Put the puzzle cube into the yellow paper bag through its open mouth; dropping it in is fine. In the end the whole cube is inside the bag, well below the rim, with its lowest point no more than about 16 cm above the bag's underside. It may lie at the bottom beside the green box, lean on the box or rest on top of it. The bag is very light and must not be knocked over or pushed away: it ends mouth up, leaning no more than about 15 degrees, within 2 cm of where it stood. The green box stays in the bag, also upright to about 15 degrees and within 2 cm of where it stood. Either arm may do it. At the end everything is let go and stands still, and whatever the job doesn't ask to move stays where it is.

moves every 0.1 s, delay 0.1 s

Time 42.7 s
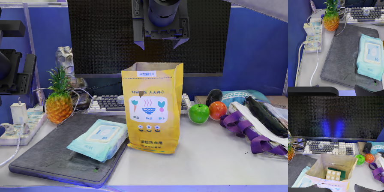C520 R509524413497542591600496505074 L423554392499565576600501501072

R497493498502502502500
R499494499
R500495500
hold
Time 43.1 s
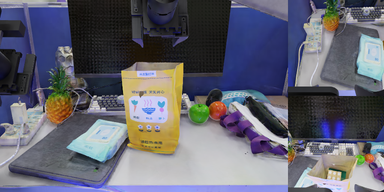C520 R508522413498541591600498503074 L423554392499565576600501501072

R500502501
R499502500
R499502500
R499502501
R499502501
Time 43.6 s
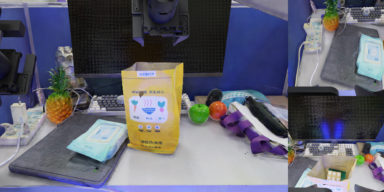C520 R508522412498540591600498502074 L423554392499565576600501501072

R499503501
R499504501
R499504501
R499504501
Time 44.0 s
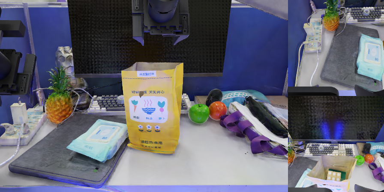C520 R508522412498540592600499502074 L423554392499565576600501501072

R499504501
R499504501
R499504501
R499504501
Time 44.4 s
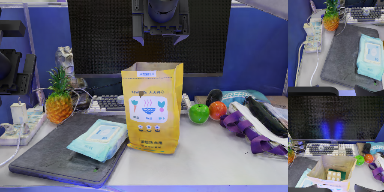C520 R508522412498540592600499502074 L423554392499565576600501501072

R499504501
R499504501
R499504501
R499504501
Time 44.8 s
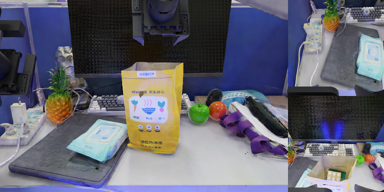C520 R508522412498540592600499502074 L423554392499565576600501501072

R499503501
R499503501
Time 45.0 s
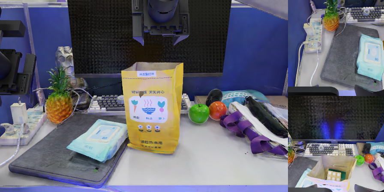C520 R508522412498540592600499502074 L423554392499565576600501501072

done
